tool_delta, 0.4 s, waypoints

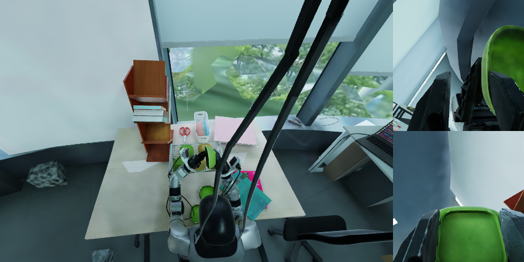R 77 607 413, -39 -82 41, -11 49 86, 48. L 31 653 449, 68 -71 19, -28 -49 -83, 29. Camera 1021, -1 74 67, 100 1 0

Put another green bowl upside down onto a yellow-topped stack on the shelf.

R506528489498474488456 L484507467502473521504
